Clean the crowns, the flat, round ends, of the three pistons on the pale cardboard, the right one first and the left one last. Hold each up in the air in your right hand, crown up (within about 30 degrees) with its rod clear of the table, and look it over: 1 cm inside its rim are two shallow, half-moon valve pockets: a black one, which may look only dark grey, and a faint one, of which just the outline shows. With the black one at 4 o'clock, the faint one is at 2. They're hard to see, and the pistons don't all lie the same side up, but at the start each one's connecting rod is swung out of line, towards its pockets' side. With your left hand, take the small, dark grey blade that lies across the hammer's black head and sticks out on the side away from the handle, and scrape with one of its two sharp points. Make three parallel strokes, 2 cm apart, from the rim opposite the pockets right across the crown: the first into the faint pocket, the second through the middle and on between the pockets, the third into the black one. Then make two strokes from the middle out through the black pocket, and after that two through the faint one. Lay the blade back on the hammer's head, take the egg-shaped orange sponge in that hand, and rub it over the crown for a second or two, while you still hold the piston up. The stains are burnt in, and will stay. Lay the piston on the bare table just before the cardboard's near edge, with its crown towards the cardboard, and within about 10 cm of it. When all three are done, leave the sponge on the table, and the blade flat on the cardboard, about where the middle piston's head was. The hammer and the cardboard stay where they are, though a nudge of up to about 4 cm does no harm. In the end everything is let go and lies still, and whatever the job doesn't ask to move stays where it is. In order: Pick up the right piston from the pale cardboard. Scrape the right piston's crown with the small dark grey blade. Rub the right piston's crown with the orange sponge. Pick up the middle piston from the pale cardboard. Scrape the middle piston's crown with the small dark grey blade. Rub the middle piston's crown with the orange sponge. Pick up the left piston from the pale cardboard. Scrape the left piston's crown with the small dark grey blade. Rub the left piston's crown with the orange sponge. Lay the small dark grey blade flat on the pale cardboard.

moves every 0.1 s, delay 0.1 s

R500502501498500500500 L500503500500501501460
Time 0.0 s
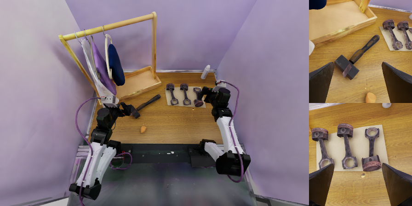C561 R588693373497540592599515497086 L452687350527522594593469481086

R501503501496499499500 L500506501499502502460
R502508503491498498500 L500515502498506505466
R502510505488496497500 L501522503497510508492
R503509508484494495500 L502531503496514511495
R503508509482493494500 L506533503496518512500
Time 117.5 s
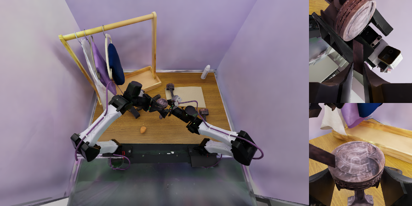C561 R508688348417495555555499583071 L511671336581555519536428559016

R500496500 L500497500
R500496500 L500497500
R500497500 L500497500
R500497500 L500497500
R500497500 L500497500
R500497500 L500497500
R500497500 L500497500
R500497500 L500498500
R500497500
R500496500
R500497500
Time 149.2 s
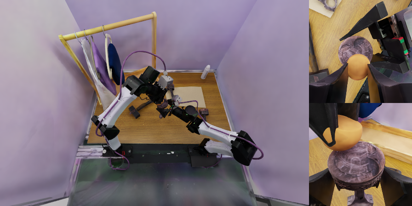C561 R509688349417495555556498583071 L512672348563575519549480415031

R501498500 L506494504500502497490
R500498500 L506493504501502497490
R500498500 L506492502501502497490
R500498500 L504492500500502497490
R500498500 L504491498500502497490
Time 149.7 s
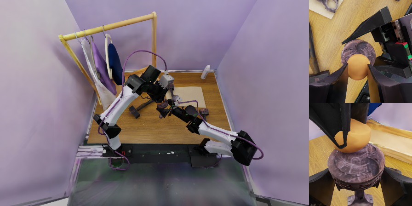C561 R509688349417495555556498583071 L513673350563575519549480415031

R500498500 L503491498500502497490
R500498500 L503492497500502497490
R500498500 L502494497
R500498500 L501497498
R500497500 L501498499
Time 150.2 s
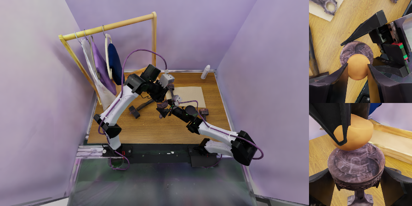C561 R509688349417495555556498583071 L514671350565574518547479414031

R500498500
R500498500
R500497500
R500497500
R500497500
R500497500 L500506502
R500497500 L500512503
R500497500 L500517505
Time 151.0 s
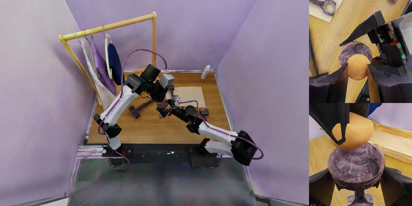C561 R509688349417495555556498583071 L514671349566574517547478414031

R500497500 L501519505
R500497500 L505508510503500498490
R500492499502500503490 L509505514503500498490
R500490499502500503490 L514502507503500498490
R500490499502500503490 L519503499
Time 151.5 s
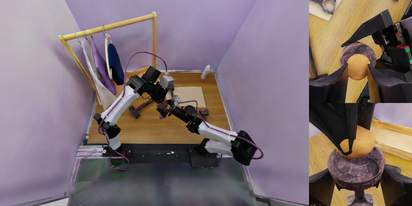C561 R509690349417497556556499583071 L515676351565574516547477415031

R500490499502500503490 L513503489
R499490499502500503490 L504504482
R499490499502499503490 L492505486
R499487499503500504490 L481502490
R500486500504500504490 L482502502
